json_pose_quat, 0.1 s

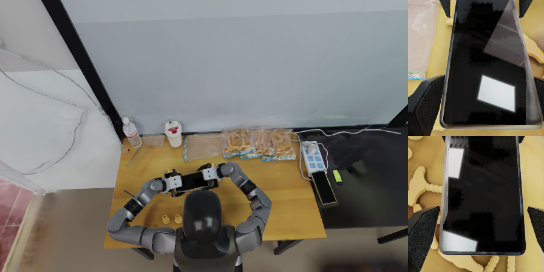R 301 19 115, 1 81 -59, 93 20 29, 81. L 279 105 125, 36 -65 -67, -93 -20 -30, 76. Camera -163 -10 1152, 57 1 -82, -2 -100 -2
{"right": {"position": [0.301, 0.019, 0.115], "rotation": [0.253, -0.509, -0.733, -0.375], "gripper": 0.081}, "left": {"position": [0.279, 0.105, 0.125], "rotation": [0.131, 0.674, -0.617, 0.385], "gripper": 0.076}}

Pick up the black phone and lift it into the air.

{"right": {"position": [0.302, 0.021, 0.107], "rotation": [0.249, -0.507, -0.736, -0.372], "gripper": 0.082}, "left": {"position": [0.279, 0.104, 0.125], "gripper": 0.060}}
